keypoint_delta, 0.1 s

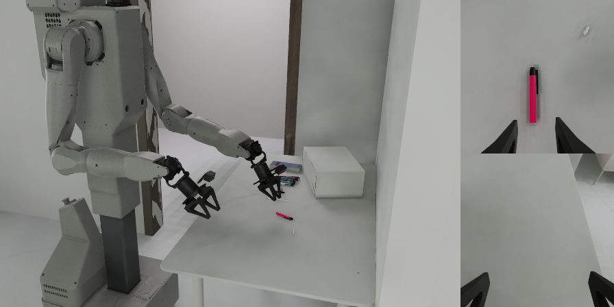R -62 720 1392, 71 61 -34, -35 -12 -93, 89. L 186 789 1651, 46 79 -41, -66 0 -75, 34. Base. Camera 869, 0 34 94, 100 0 0

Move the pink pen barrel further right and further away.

L486493513496502499502502506 B500500500
